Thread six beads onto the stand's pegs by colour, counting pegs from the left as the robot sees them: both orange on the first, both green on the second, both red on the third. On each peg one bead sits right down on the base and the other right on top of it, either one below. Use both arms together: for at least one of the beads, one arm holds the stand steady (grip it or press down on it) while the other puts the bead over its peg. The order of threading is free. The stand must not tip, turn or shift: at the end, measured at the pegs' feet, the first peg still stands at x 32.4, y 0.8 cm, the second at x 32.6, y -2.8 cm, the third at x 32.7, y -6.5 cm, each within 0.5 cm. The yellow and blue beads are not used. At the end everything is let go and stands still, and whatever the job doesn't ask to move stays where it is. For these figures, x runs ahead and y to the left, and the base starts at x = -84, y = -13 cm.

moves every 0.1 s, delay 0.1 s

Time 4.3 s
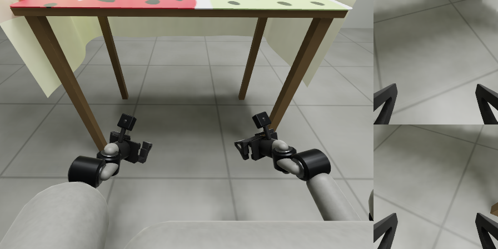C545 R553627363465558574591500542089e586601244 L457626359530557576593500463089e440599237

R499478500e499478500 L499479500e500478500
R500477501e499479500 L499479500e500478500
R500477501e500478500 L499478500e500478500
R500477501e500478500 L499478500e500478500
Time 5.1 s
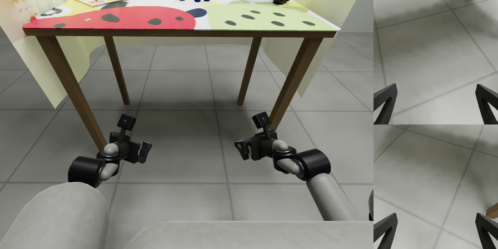C546 R552632357467558574591500541089e582606238 L456632355531557576592500461089e436605233

R500477501e500478500 L500479500e500478500
R500477501e500478500 L500478500e500478500
R500478500e499478500 L500478500e500478500
R500478500e499478500 L500478500e500478500
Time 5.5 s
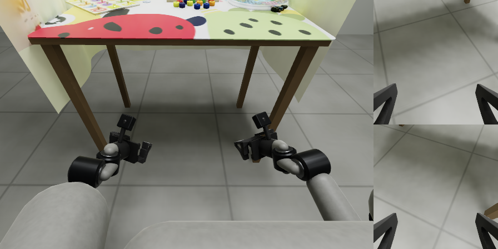C545 R558624359465558574591500542089e591598240 L462624355530557576593500463089e445597233

R500477501e500478500 L500479500e500478500
R500478501e500478500 L500479500e500478500
R500478501e499479500 L500479500e500478500
R500477501e499479500 L500479500e500478500
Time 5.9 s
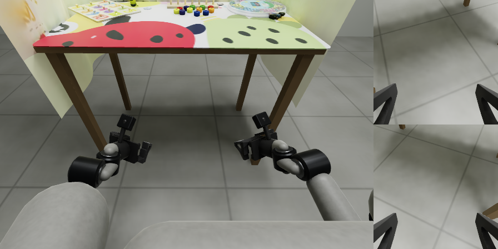C545 R553630358465558574591500542089e585604239 L456630354530557576593500463089e439603232

R500477501e500478500 L500479500e500478500
R500477501e500478500 L500478500e500478500
R500477501e500478500 L500478500e500478500
R500477500e499478500 L500478500e500478500
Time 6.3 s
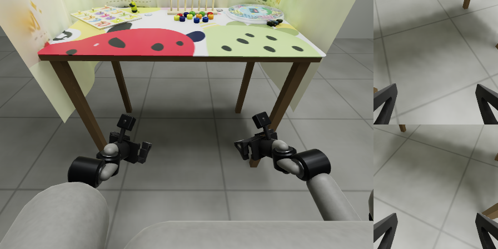C545 R556627359466558574591500542089e588600240 L460626355530557576593500463089e442599233

R500477500e499479500 L501478500e500478500
R500477501e500478500 L501478500e500478500
R500478501e500478500 L500478500e500478500
R500477501e500478500 L500478500e500478500
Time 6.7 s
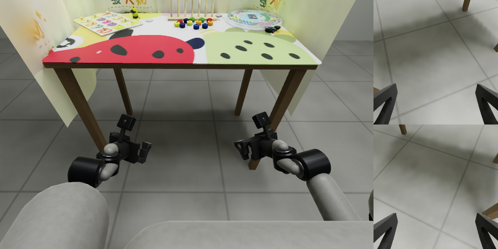C545 R552628361466558574591500542089e583602242 L455628358531557576593500462089e437601236

R500477501e500479500 L501478500e500478500
R500477501e499479500 L501478500e500478500
R500478500e499478500 L500478500e500478500
R500478500e500478500 L500478500e500478500
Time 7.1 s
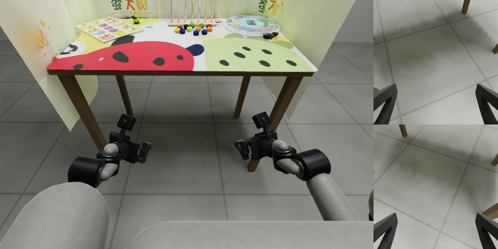C546 R554629360465558573590500543089e588603242 L458629355530557577593500464089e442602233

R500477501e500478500 L501478500e500478500
R500477501e499478500 L501478500e500478500
R500477501e500478500 L500478500e500478500
R500478501e500478500 L500478500e500478500
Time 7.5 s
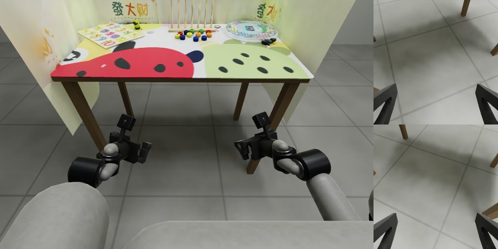C546 R555627357465558574591500543089e588600238 L459626353530557576593500463089e442599231

R500478501e499479500 L500478500e500478500
R500477501e499479500 L500478500e500478500
R500477501e500478500 L501478500e500478500
R499477500e500478500 L500478500e500478500
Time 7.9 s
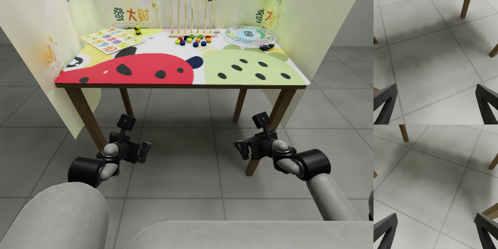C545 R557629359466558574591500541089e588603240 L460629357531557576592500462089e442602235

R500483501e499484500 L500484500e500484500
R500491501e500491500 L501491500e500491500
R500496501e499496500 L500496500e500496500
R500498500e499498500 L500497500e500497500
